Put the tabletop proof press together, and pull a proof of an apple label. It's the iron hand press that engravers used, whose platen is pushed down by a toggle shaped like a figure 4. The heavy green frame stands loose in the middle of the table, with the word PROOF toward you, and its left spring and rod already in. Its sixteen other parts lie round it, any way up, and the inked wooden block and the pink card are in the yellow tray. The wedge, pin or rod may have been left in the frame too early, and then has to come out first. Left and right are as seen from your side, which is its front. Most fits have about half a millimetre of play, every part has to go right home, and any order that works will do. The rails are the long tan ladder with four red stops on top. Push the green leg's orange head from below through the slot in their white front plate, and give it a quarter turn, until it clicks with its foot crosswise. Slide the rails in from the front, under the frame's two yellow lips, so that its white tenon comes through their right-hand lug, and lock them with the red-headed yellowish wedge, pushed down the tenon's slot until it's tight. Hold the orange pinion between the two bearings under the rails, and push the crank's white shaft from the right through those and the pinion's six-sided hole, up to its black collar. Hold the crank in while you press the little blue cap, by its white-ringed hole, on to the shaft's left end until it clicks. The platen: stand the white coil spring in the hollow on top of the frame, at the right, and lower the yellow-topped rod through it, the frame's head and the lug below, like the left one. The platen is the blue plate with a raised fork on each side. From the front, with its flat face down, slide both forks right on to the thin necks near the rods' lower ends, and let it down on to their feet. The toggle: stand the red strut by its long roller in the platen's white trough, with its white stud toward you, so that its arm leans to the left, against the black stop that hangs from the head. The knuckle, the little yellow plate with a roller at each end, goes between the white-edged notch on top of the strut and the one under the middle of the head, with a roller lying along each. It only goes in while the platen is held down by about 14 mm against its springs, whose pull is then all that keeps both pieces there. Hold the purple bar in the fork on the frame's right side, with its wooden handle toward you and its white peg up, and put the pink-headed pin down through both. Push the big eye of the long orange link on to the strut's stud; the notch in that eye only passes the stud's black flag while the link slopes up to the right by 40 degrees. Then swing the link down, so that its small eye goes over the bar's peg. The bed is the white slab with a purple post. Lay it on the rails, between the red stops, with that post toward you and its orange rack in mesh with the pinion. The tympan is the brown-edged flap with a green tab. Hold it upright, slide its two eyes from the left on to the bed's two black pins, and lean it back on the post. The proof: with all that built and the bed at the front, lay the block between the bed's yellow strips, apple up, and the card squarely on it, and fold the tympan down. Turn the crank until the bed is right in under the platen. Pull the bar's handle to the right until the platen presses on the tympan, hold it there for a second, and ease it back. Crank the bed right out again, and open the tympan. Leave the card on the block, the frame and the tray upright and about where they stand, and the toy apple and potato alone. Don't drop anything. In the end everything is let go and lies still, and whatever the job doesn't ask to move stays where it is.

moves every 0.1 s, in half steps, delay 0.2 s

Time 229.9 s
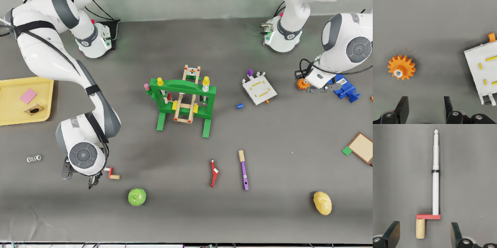C572 R400729284473596503509500600059e378636391 L620722382501595530401505485042e624593462

R502500496 L523512519505442516500
L521516515505442516500
L521518513507442516500
L521520509505442516500
L522522507505442516500
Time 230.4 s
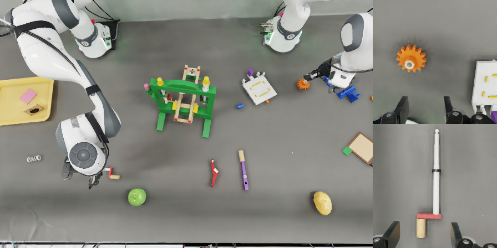C572 R400729283473596502509500600059e378636391 L628723384486594530412502452042e626593462

L522522503505440514500
L522522501505440516500
L522522499505442516500
L510516497501458514500
L508514497501462512500
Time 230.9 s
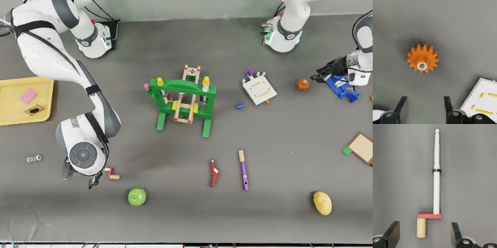C572 R400729283473596502509500600059e378636391 L636727386470592527434500425042e627593459

L504510492501464512500
L504508492501464512500
L501506490499472510500
L501506490499474510500
L501504488499474510500
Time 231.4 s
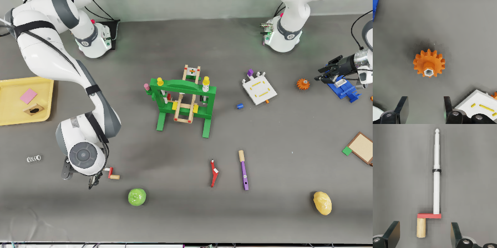C572 R400729283473596502509500600059e378636391 L641730387461590522452500412042e628593457

L501506488499472510500
L503506488499476510500
L501504490497478510500
L501504488497480510500
L497502488497484508500
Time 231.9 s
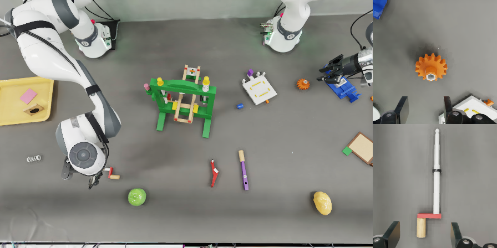C572 R400729283473596502509500600059e378636391 L643731388457588518463501407042e629593455

L493500488498488506500
L489498485498490506500
L487498485496492506500
L487498485496492506500
L487498487496494506500
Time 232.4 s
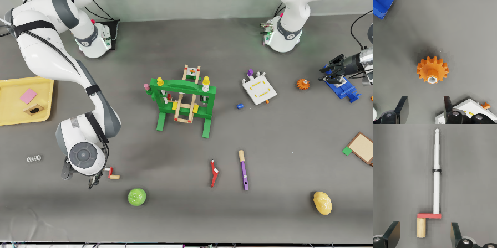C572 R400729283473596502509500600059e378636391 L645732388455588517468502405042e630593454

L491498491496496506500
L492500494
L496500498
hold
hold
